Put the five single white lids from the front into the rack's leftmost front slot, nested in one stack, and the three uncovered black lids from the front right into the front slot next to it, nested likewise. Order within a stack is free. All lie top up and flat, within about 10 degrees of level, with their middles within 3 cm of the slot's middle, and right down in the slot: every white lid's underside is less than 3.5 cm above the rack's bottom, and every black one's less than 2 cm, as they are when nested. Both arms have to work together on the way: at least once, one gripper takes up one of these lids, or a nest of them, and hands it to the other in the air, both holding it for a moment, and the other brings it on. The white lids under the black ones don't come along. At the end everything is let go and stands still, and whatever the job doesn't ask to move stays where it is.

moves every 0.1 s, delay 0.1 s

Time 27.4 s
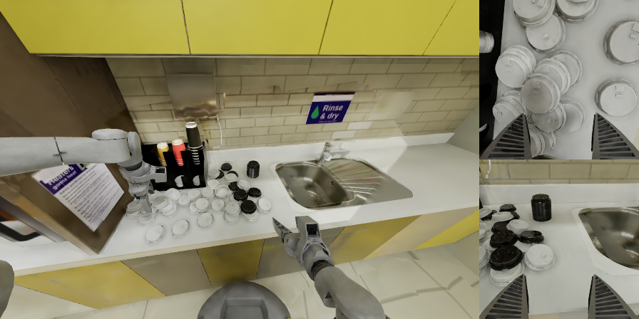C536 R547638330497553585600499505088e553580175 L397641346483598509535515408091e382518275 E500536

L518529439497493500500
L512521456497494500500
L507515470498496500500
L503508486
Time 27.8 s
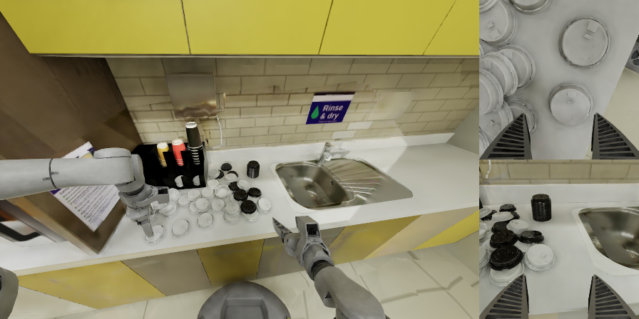C536 R547638330497553585600499505088e553580175 L403649329482598506543513410091e381522271 E500536

L501504492
L500501498
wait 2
L501507499
L502513499
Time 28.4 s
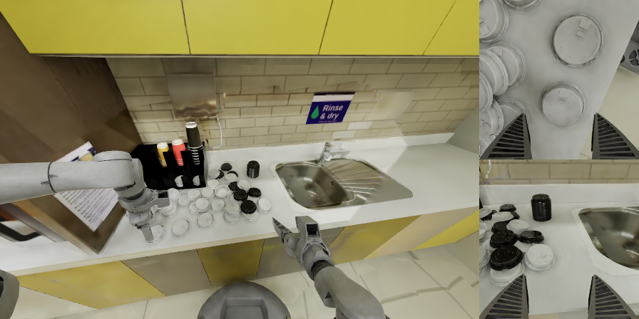C536 R547638330497553585600499505088e553580175 L403651328482598505543513411091e381523271 E500536

L502517499
L503519499
L502517499
L502514499
